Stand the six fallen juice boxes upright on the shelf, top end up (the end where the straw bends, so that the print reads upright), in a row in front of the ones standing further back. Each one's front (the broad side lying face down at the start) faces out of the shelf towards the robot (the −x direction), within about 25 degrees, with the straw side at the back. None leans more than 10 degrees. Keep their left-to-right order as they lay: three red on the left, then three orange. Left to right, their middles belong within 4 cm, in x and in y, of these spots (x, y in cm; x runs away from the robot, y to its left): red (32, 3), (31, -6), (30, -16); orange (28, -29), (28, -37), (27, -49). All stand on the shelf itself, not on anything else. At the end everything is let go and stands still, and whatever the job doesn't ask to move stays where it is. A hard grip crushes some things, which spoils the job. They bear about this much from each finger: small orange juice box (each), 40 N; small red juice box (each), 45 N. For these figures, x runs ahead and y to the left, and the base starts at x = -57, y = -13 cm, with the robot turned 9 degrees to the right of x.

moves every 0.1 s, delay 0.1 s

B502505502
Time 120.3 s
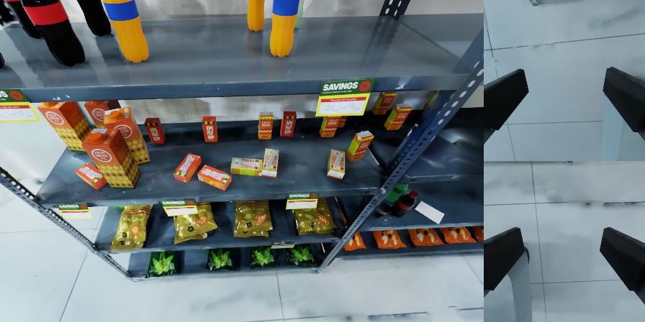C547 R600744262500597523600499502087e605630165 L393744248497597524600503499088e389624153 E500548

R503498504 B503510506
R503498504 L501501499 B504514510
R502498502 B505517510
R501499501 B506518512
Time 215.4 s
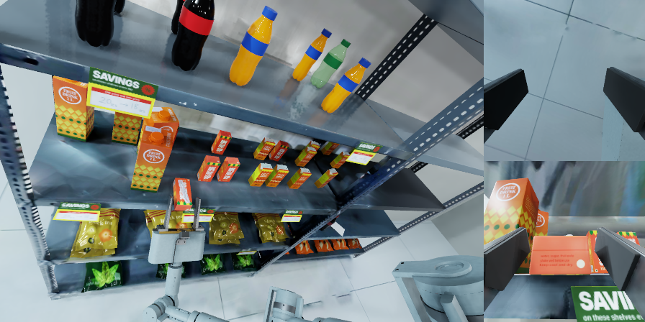C539 R520647353482430569597500525072e591644268 L408749181484597518582503557088e460629101 E458552

R500500500500500500491
R500500500500500500491
R500500500500500500491
R500500500500500500491
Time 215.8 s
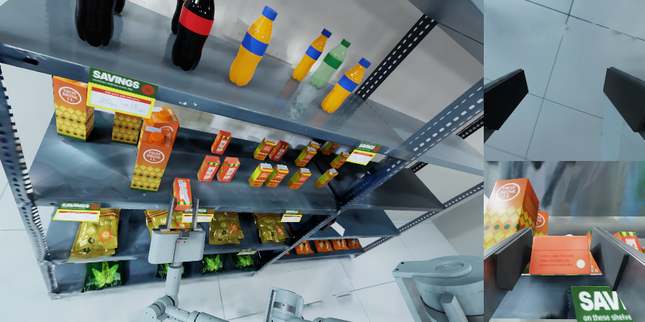C539 R520647353482430569597500525060e591644268 L408749181484597518582503557088e460629101 E458552

R500500500500500500491
R500500500500500500491
R500500500500500500491
R500500500500500500491
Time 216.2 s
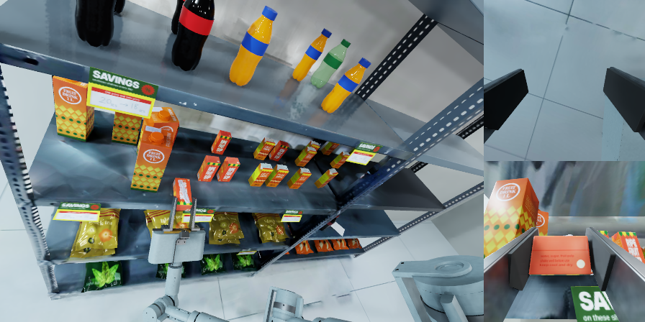C539 R520647353482430569597500525046e591644268 L408749181484597518582503557088e460629101 E458552

R500500500500500500491
R500500500500500500495
R500501499500500500495
R501493502496501498495
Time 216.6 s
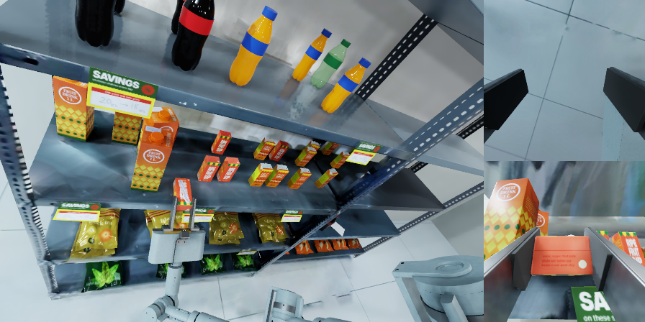C539 R520647353482430569597500525046e594644267 L408749181484597518582503557088e460629101 E458552

R501485505492502497505
R506476507486504497500
R506470510480506496500
R509471509478508498500
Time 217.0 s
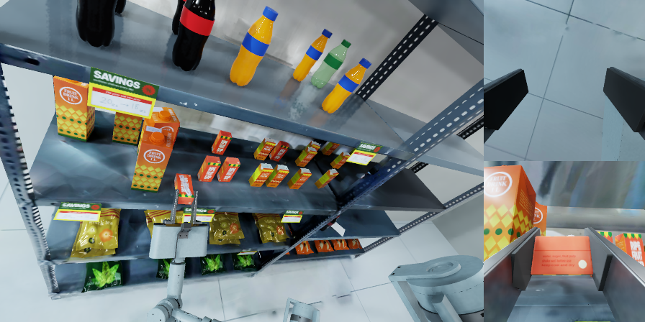C539 R519637357483447583598499520046e603644258 L408749181484597518582503557088e460629101 E458552

R508477509478509498500
R504483514476505497500
R501488517473500498500
R501494518475496498500
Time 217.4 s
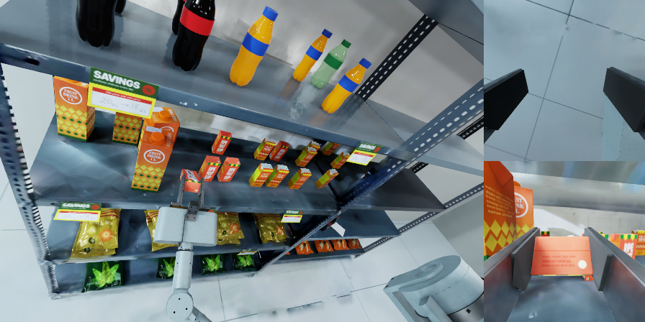C539 R519630364484488598599498516046e603642238 L408749181484597518582503557088e460629101 E458552

R498497518477493498500
R501499520478492497500
R496498521477490498500
R492495524476486494500e528515589
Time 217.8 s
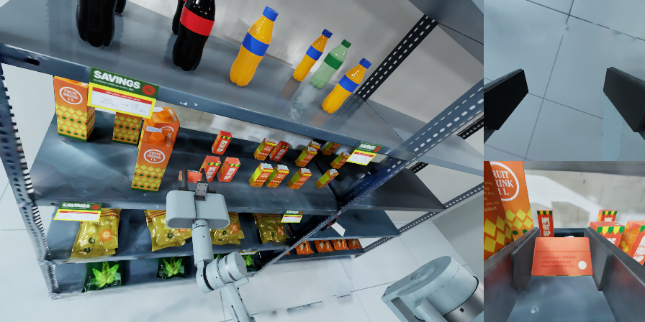C539 R520632370477516596597500524046e598641239 L408749181484597518582503557088e460629101 E458552

R487494525475483492500e518510604
R487495524476482490500e500500603
R489493525478484490500e483492595
R491497518482489491500
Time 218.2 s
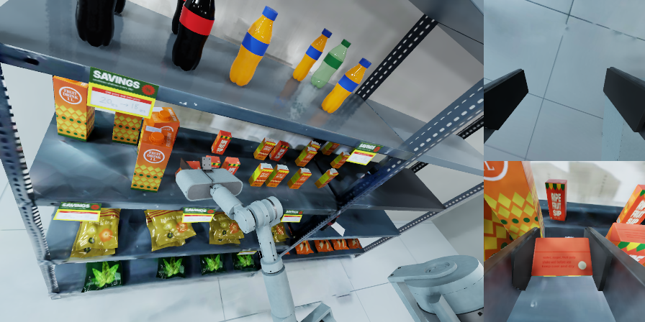C539 R514632379460556573587500549046e599642275 L408749181484597518582503557088e460629101 E458552

R492499514486492492500
R494504507490495494500
R495506502492497496500
R497507499495499497500e484498502
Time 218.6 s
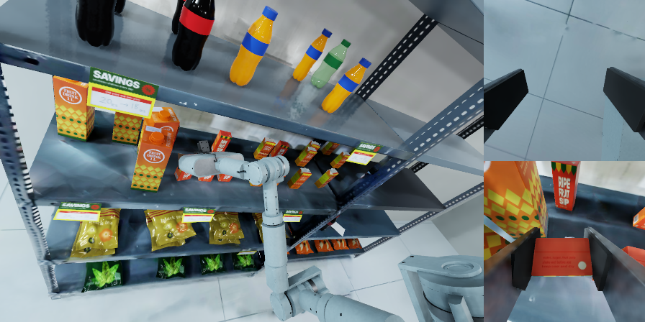C539 R512634381460569560584500555046e592639290 L408749181484597518582503557088e460629101 E458552

R499506499497500498500e485501495
R499504498
hold
hold
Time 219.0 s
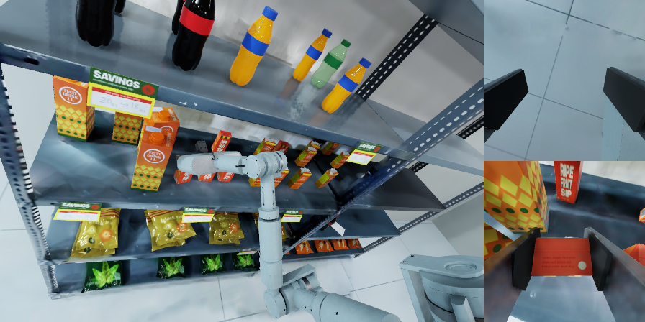C539 R512636381462571559584500555046e589638290 L408749181484597518582503557088e460629101 E458552

hold
R500500500500500500517
R500500500500500500517
R499500500500500500506
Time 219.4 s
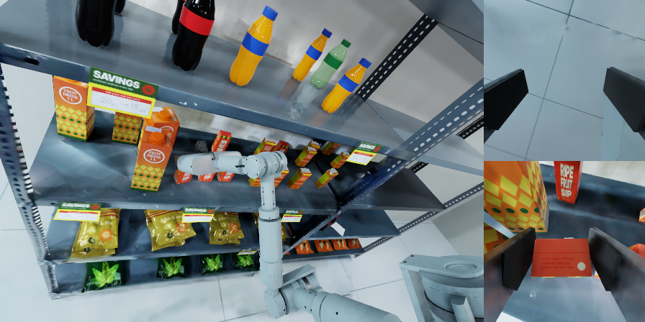C539 R512636381462571559584500555063e589638290 L408749181484597518582503557088e460629101 E458552

hold
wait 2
R507500489503500502500
R513500479505500504500
R520503471507499504500
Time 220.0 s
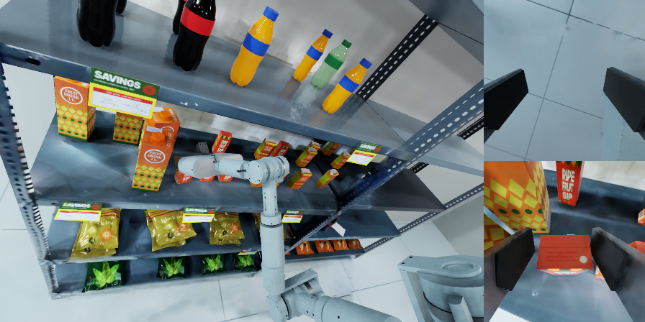C539 R514635377459567561583500555063e595640283 L408749180484597518582503557088e460629101 E458552

R524504467509499505500
R520510477506500504500
R514515488504499503500
R518517494508499505500
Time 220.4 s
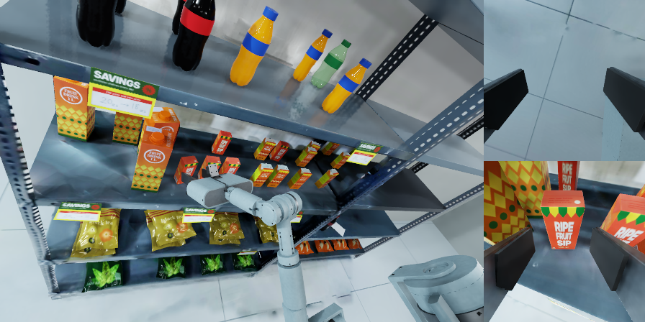C539 R522637368454557568583500556063e613642265 L408749181484597518582503557088e460629101 E458552

R524521496511499507500e553489450
R524522495508499505500
R520517495506500504500
R511510497503500502500
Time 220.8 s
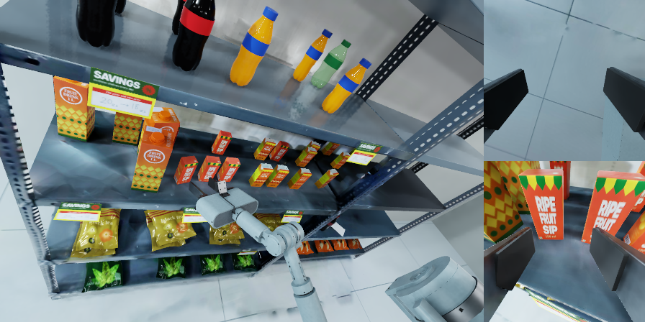C539 R530643367448541575582500557063e628638251 L408749181484597518582503557088e460629101 E458552

R504506498
hold
hold
hold
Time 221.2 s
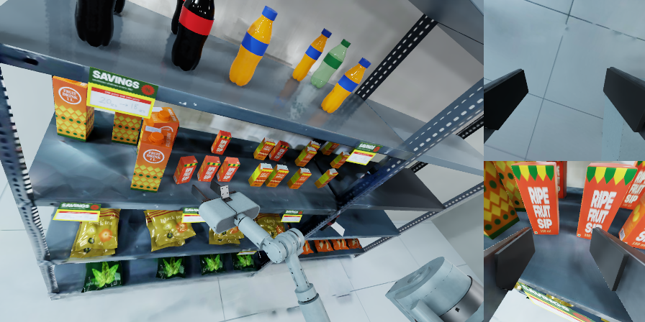C539 R531645367448541575582500557063e632637248 L408749181484597518582503557088e460629101 E458552

hold
hold
hold
hold
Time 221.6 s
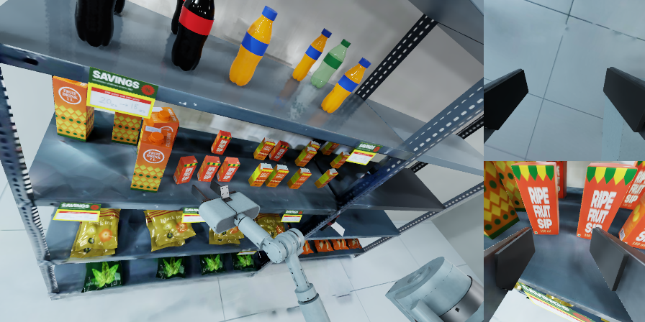C539 R531645367448541575582500557063e632637248 L408749181484597518582503557088e460629101 E458552

hold
hold
hold
hold
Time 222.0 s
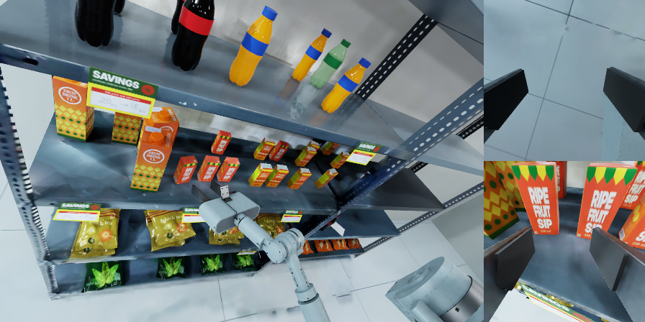C539 R531645367448541575582500557063e632637248 L408749181484597518582503557088e460629101 E458552

hold
hold
hold
hold
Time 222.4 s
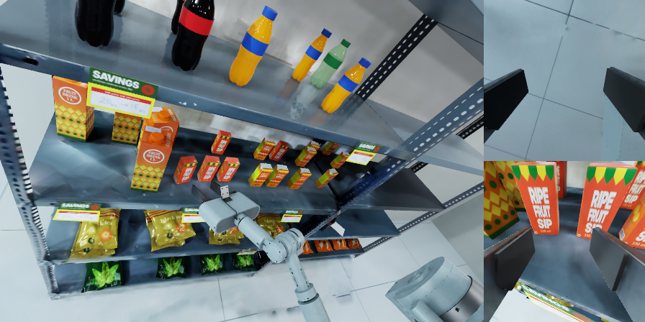C539 R531645367448541575582500557063e632637248 L408749181484597518582503557088e460629101 E458552

done
